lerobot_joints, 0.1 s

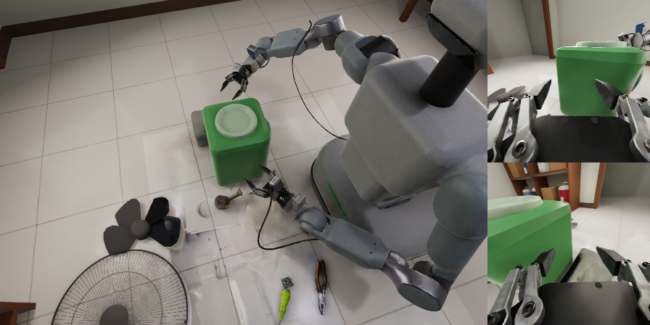R joints -93 27 41 47 63 27 -72, 338 -624 307, 80 47 -37, 51 -86 1, 80. L joints 61 -65 25 -95 -15 -12 7, 352 -180 308, 49 -87 -5, -87 -49 0, 81. Camera 523 267 1218, -14 -48 -87, -96 29 0
{"right_j1.pos": -92.6, "right_j2.pos": 27.1, "right_j3.pos": 41.2, "right_j4.pos": 47.1, "right_j5.pos": 63.2, "right_j6.pos": 26.8, "right_j7.pos": -71.9, "right_grip.pos": 79, "left_j1.pos": 61.3, "left_j2.pos": -64.8, "left_j3.pos": 24.9, "left_j4.pos": -94.7, "left_j5.pos": -14.5, "left_j6.pos": -12.0, "left_j7.pos": 7.4, "left_grip.pos": 80}

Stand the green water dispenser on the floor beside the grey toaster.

{"right_j1.pos": -93.6, "right_j2.pos": 27.0, "right_j3.pos": 42.1, "right_j4.pos": 47.1, "right_j5.pos": 63.6, "right_j6.pos": 26.4, "right_j7.pos": -71.5, "right_grip.pos": 100, "left_j1.pos": 61.8, "left_j2.pos": -64.1, "left_j3.pos": 24.7, "left_j4.pos": -95.4, "left_j5.pos": -14.6, "left_j6.pos": -12.1, "left_j7.pos": 7.4, "left_grip.pos": 100}
